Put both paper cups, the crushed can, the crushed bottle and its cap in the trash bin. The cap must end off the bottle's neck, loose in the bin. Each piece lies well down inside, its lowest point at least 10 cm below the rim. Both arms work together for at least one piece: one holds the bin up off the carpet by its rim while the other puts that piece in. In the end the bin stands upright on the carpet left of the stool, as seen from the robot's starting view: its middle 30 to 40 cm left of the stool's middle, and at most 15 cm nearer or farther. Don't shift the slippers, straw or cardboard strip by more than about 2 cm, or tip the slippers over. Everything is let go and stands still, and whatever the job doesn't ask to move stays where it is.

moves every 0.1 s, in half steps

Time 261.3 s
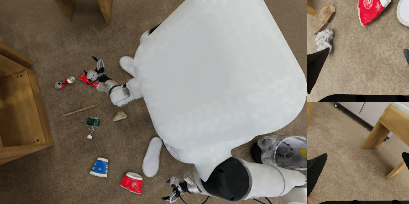C580 R407715350434517573559453565098e538693334 L518759166431565469536568564100e626642208

R504534495506506489500 L642548532491524484500
R503518497502502494500e480502520 L640532537494524487500
R501506498e480500533 L637522545498524489500
R494496498 L636510549501522490500
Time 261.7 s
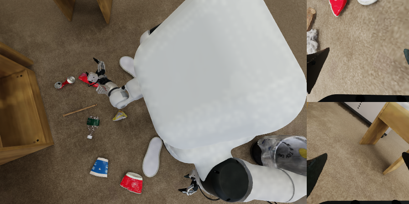C580 R408719349436519574559449563098e535694336 L545764174431569479551568553100e629630206

R497500497 L634502552505520491500
L631492555510518491500
Re488500517 L630486559512518490500
Re487500519 L626474558514516490500
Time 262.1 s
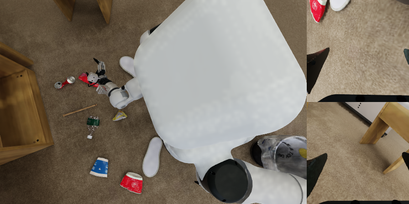C580 R408719349436519574559449563098e534694338 L570761186432573494562561550100e630618202

R496496499 L624468557516514491500
L622460557519514490500
L621454554519512488500e484444450
L620446550519510488500e477444441
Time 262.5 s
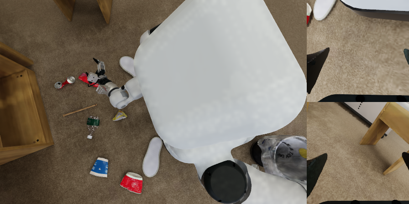C580 R408719349436519574558449563098e533694339 L594752197437577509570551551100e628606195

L620442551522510487500
L621438548521508484500
L617434542519508481500
L613428540520506480500e461462431
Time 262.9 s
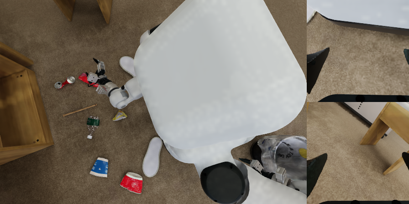C580 R407719349436519574558449563098e533694339 L617739206446581524577535553100e623596187

Re492500510 L611426535519504481500e456472422
Re492500510 L614422539520506480500
L616418537521504478500
L613416528518504474500e436522401
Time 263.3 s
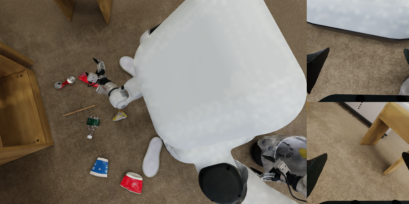C580 R407719349436519574558449563098e532694340 L638723213458584536582517555100e615592175

L612418521516504474500e430540392
L622410527521508471500
L622412520515506471500
L614428507506504470500e484512479
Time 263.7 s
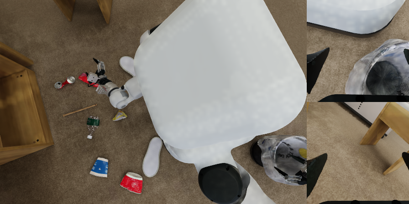C580 R407719349436519574558449563098e532694340 L661707216476586545585496553100e606597162

L610438501502504471500
L582458504501504479500
L558476499499502485500
L532488499499500491500e498520493
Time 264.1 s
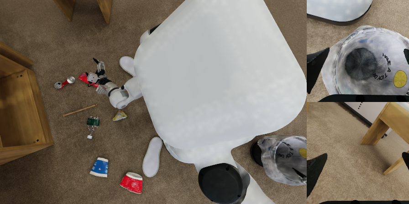C580 R407719349436519574558449563098e532694340 L675700216488588546584485551100e606597162

L520492499e496528488
L510496501
L506498500
hold
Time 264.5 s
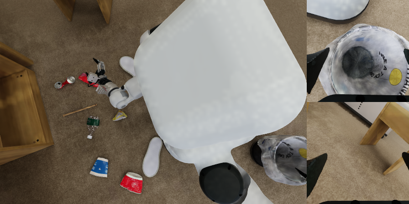C580 R407719349436519574558449563098e532694340 L677699216490588546584483552100e605600160

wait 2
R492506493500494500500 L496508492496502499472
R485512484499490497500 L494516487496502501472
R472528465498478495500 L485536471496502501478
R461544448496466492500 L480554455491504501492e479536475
